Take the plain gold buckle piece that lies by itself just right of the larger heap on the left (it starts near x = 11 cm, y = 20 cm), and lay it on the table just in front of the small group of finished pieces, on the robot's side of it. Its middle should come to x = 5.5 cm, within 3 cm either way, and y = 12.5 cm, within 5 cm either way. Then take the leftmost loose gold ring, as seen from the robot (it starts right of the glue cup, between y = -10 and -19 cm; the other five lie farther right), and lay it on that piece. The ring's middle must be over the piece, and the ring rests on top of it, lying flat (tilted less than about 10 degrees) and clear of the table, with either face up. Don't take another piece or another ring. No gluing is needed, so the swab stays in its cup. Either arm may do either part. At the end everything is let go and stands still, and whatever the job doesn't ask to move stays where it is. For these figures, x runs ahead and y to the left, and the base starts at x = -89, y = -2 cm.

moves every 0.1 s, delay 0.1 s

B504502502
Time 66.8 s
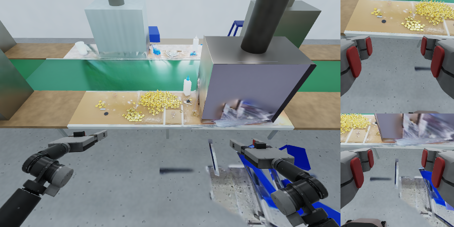C548 R594687365497566575600503501105e601626227 L391689381499568574600500502105e389624245 E500548

R498498502 B509504508
R498498502 L500499502 B513506511
R499498501 B516508512
R498498501 B517509514
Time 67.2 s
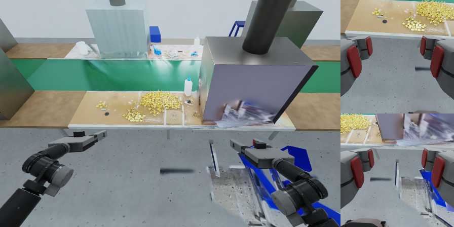C548 R593687366497566575600503501106e601626227 L390689381499568573600500502105e389624245 E500548

R498499501 B517509515
B517509515
B517509515
B517509515
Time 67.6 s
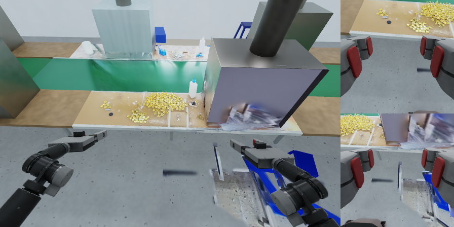C548 R595684369496565575600503502106e604623231 L391687382498568573600500503105e392621246 E500548

B517509515
B517509515
B517509515
B517509515
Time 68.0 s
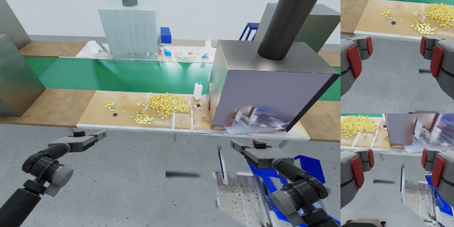C548 R597683367497565576600503502106e605622229 L394686382498568574600500502105e393621246 E500548

B517509515
B517509515
B517509515
B517509515
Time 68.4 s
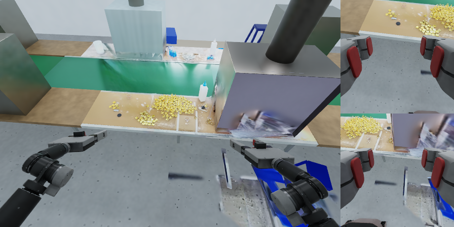C547 R600684372495565575600503504106e612624233 L397687382497568573600500504105e399622246 E500548

B517509515
B517509515
B517508515
B517508515
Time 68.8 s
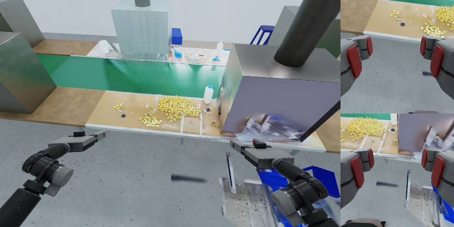C548 R600683368497565576600503501106e608622230 L396686383498568574600500502105e396620247 E500548

B517508515
B517509514
B517509514
B517509515
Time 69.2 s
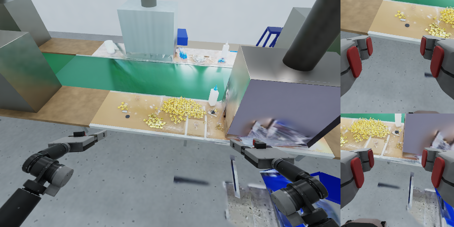C549 R598687365497565576600503501106e605627227 L394690381499568574600500502105e393625245 E500548

B517509515
B517509515
B517509515
B517509515
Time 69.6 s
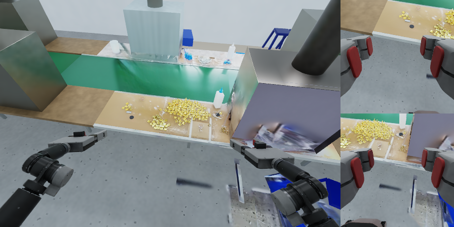C548 R597684369495565575600503504106e608624231 L393687380497568573600500504105e396622243 E500548

B517509515
B517509515
B517509515
B517508515
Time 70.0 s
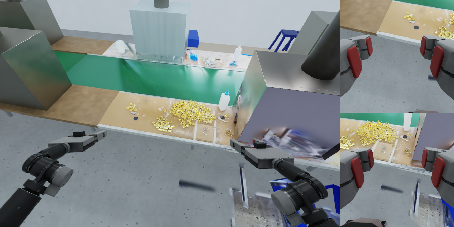C548 R598683367497565576600503501106e606623229 L395686383498568573600500502105e394621246 E500548

B517508515
B517508515
B517509515
B517509515
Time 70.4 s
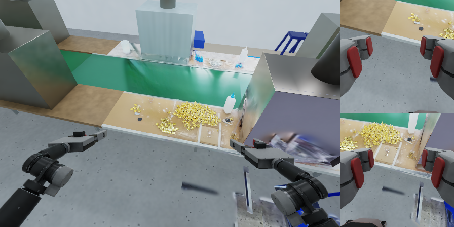C548 R600679370497565576600503501106e608619231 L396682385498568573600500502105e396617248 E500548

B517509515
B517509515
B517509515
B517509515
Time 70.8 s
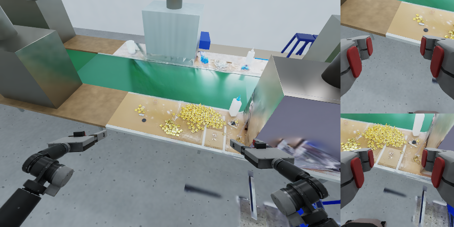C548 R596683368497565576600503501106e604623230 L393686383498568574600500502105e392621247 E500548

B517509515
B517508515
B517508515
B517508514
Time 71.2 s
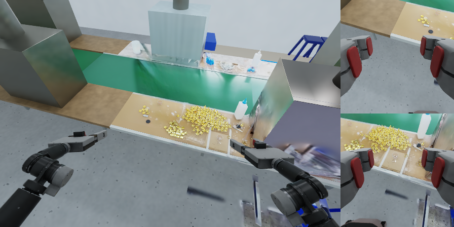C548 R597686368497565576600503502106e605625230 L393689383498568573600500502105e393624247 E500548

B518509514
B518509515
B518509515
B517509515
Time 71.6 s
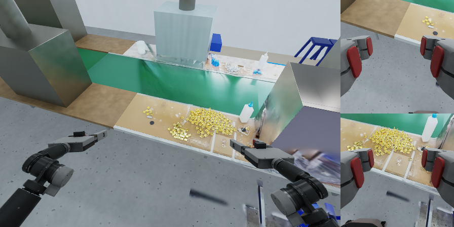C548 R592687370496565575600503503106e602627232 L389690383497568573600500503105e390625246 E500548

B517508515
B517508515
B517508515
B517509515
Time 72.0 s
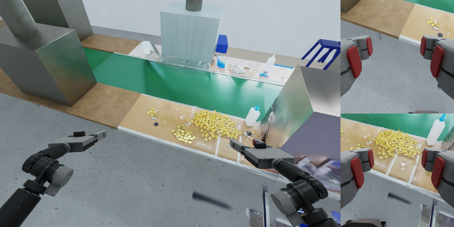C548 R596685369497565576600503502106e604625231 L392688384498568573600500502105e392623248 E500548

B517509515
B517509515
B517509515
B517508514
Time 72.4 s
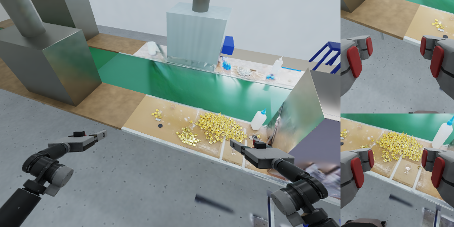C548 R602683366498565576600503500106e609622227 L399686383499568574600500501105e397621247 E500548

B517508515
B517508515
B517509515
B517509515
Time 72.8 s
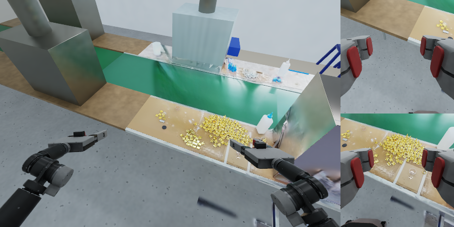C548 R595686367497565575600503502106e604625229 L392689381498568573600500503105e392623245 E500548

B518509515
B518509515
B518508515
B517508515
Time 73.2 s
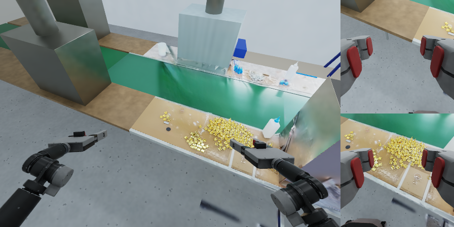C548 R596686368496565575600503502106e605625229 L392689381498568573600500503105e393624245 E500548

B517508515
B517508515
B517509515
B517509515
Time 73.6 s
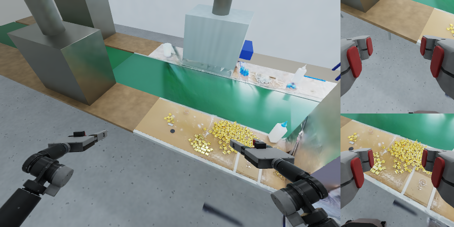C548 R598687367497565576600503502106e607627228 L395690381498568573600500502105e395625245 E500548

B517509514
B517509515
B517508515
B518508515
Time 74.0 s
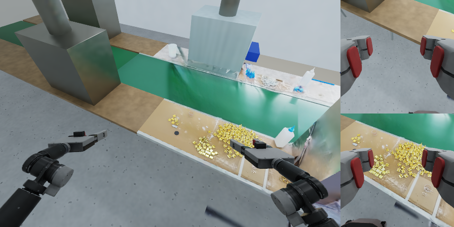C548 R595687367497565575600503502106e604627228 L392690381498568573600500503105e392625245 E500548

B518508515
B518508515
B517509515
B517509515
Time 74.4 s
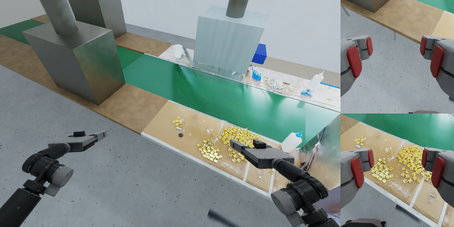C548 R596686371497565575600503502106e605626232 L392689385498568573600500503105e392624248 E500548

B517509515
B517508515
B517508515
B517508515
